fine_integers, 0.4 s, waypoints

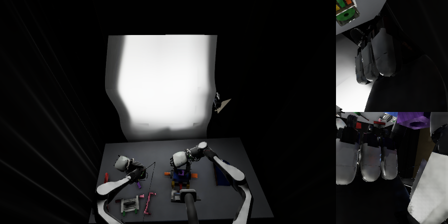R 418 -34 130, -63 8 -77, -11 -99 -1, 34, tips 30 105 76, 33 45 81, 25 75 10, 40 75 -2, 55 74 -17. L 521 339 89, 77 -19 -61, 33 94 11, 65, tips 31 -120 72, 33 -29 76, 16 -73 11, 31 -72 -4, 44 -72 -18. Camera -56 55 1193, 70 -2 -71, -4 -100 -2
41754,-3450,12993,-29118,1564,10457,3352,3021,10523,7550,3284,4482,8090,2484,7483,989,4012,7472,-165,5509,7421,-1750,52077,33883,8904,4290,21849,-585,6455,3129,-12014,7233,3340,-2941,7614,1622,-7273,1093,3052,-7240,-350,4394,-7191,-1776

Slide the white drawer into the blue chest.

41739,-3438,13007,-29106,1560,10470,0,3032,10516,7543,3284,4490,8088,2483,7483,989,4011,7472,-165,5509,7421,-1750,54298,37239,7673,-1156,21891,744,7085,3144,-11949,7231,3349,-3001,7602,1621,-7273,1092,3048,-7240,-354,4395,-7191,-1775
